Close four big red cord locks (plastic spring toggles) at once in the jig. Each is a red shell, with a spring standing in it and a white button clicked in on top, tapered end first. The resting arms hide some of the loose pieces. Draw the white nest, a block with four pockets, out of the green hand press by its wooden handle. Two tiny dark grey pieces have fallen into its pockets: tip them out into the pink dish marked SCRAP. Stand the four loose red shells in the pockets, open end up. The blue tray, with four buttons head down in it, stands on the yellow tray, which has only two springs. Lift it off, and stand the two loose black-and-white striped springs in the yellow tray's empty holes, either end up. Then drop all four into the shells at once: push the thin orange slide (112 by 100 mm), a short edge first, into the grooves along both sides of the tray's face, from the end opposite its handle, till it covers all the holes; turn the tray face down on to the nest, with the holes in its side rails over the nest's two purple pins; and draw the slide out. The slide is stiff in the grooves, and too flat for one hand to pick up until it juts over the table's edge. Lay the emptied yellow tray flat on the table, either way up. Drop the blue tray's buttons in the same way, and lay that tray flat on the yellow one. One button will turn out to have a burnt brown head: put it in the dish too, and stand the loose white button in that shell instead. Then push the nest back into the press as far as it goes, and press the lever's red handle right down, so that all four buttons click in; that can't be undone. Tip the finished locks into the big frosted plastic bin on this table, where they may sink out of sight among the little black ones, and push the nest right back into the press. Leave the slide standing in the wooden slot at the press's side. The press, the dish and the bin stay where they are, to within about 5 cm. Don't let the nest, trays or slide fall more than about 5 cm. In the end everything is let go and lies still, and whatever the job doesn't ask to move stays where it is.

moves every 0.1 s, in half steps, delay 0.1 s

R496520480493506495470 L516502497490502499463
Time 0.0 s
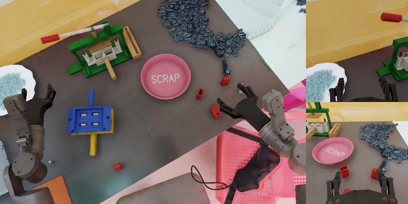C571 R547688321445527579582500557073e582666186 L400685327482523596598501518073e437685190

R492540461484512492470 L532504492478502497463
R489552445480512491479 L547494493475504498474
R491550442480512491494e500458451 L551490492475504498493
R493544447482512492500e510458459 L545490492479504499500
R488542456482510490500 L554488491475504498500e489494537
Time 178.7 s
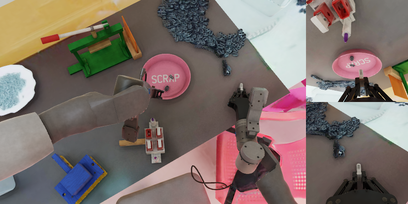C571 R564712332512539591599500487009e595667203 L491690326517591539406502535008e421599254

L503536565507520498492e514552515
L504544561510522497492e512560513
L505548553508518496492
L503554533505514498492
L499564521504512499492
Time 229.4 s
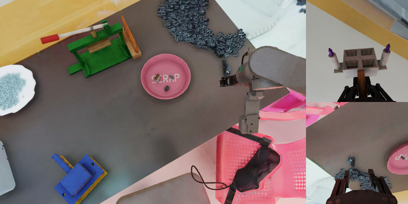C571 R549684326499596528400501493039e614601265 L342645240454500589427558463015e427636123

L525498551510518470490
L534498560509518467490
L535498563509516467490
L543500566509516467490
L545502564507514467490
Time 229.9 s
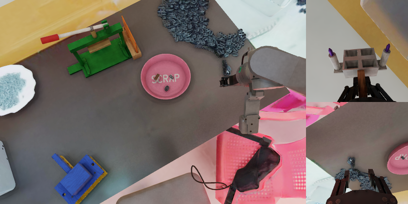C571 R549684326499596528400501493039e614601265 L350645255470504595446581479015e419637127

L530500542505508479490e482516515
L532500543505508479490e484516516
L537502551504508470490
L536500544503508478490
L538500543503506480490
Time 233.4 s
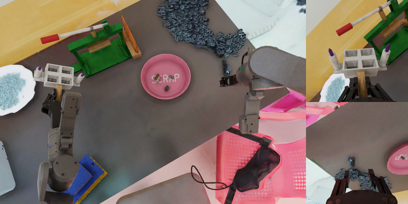C571 R549684326499596528400501493039e614601265 L423676321474531592585552507015e426682187

L549532536504486476490
L548532533502488477490
L548532533502488477490
L549534536504484476490
L548534533503486478490
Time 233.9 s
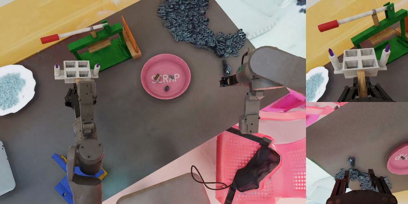C571 R549684326499596528400501493039e614601265 L436686330469535588593532520015e447685196

L548538533503486478490e537494534
L545538535504484476490e527492537
L545534535503488480490
L543530534502488482490
L534528529503488484490e491492539
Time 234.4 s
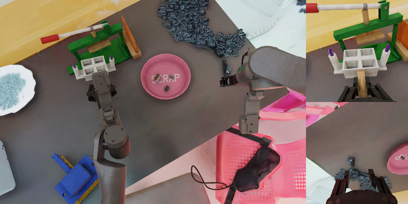C571 R549684326499596528400501493039e614601265 L447696338465540585594512533015e457683204

L529520525503492491490
L521514520502494494490
L519512517503494492490
L514506515504496495490
L511504512503496497490
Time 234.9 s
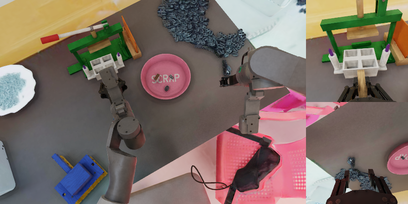C571 R549684326499596528400501493039e614601265 L452701342463542583592503539015e456682211

L509504510501496496490e480494521
L509502510e476496521
L504500512503498499490
L507502511
L507504509503496497490e481494519
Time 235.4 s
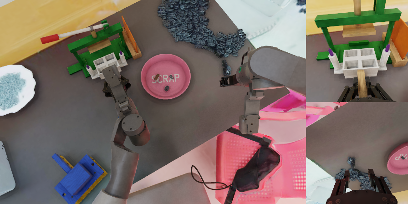C571 R549684326499596528400501493039e614601265 L455703343463543582591500541015e453681214

L502500505e478496516
L498492506
L499494504
L497496503
L497496503
L497496503
L497496503
L499496502
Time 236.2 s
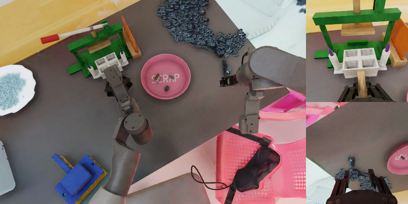C571 R549684326499596528400501493039e614601265 L455703344462542582590498543015e451680216

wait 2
L496506505
L494514511499500502490
L488514523
L484506535e465482541
L480500540e458476547
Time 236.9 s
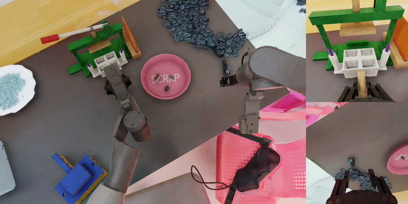C571 R549684326499596528400501493039e614601265 L454706348462543582590498543015e450679219

L478498539
L486498527
L490498522
L491500520e476484526
L492498518e472482526
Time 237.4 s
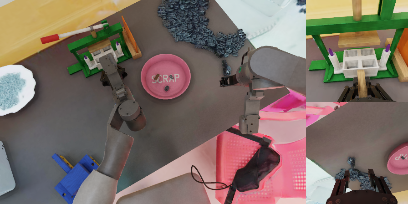C571 R549684326499596528400501493039e614601265 L450706355462543582590498543015e445675227

L490498516
L494498511
L496500511
L495500513e483486518
L494500511e481484519
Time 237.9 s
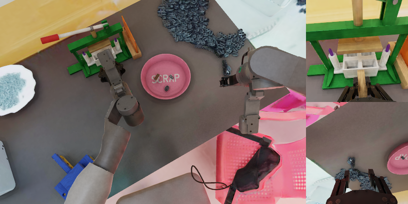C571 R549684326499596528400501493039e614601265 L449706358462542582590499543015e442672231

L494498506
hold
hold
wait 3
L497500501502500501522
L497500501502500501522
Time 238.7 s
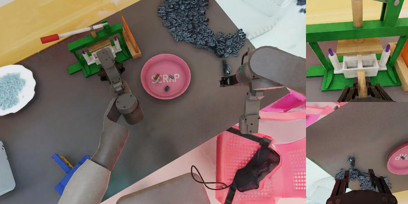C571 R549684326499596528400501493039e614601265 L448705359462541583591499542017e440670233

L500502500499500502519
L503504499
L503504497
L503504497
L503504497
L512486479
L519466462
